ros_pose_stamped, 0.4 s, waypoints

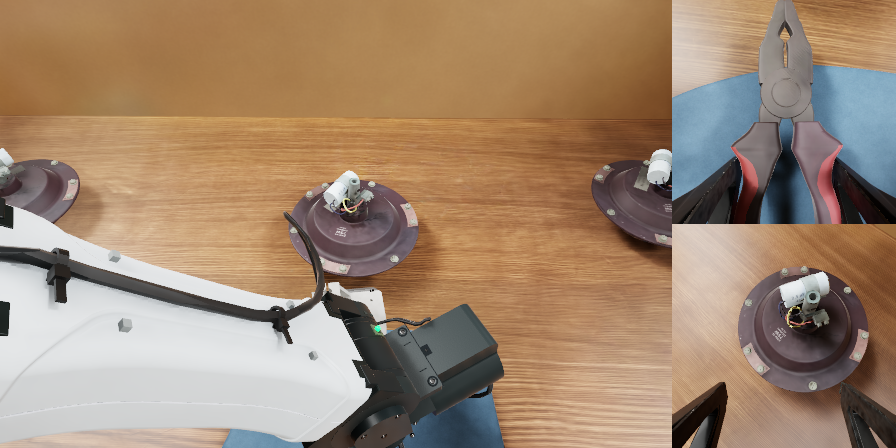R 412 -493 169, 45 40 -79, 65 -76 -1, 72. L 214 -12 37, 49 4 -87, 12 -99 2, 56. Camera 1 -1 531, 67 3 -74, 3 -100 -1
right_pose: {position: {x: 0.4119, y: -0.4926, z: 0.1690}, orientation: {x: -0.888, y: -0.329, z: -0.299, w: 0.117}}
right_gripper: {position: 0.0718}
left_pose: {position: {x: 0.2136, y: -0.0118, z: 0.0373}, orientation: {x: -0.965, y: -0.060, z: -0.255, w: 0.004}}
left_gripper: {position: 0.0556}

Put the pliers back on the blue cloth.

right_pose: {position: {x: 0.4119, y: -0.4928, z: 0.1695}, orientation: {x: -0.889, y: -0.327, z: -0.300, w: 0.114}}
left_pose: {position: {x: 0.2083, y: -0.0034, z: 0.0187}, orientation: {x: -0.967, y: -0.059, z: -0.248, w: 0.012}}
left_gripper: {position: 0.0401}
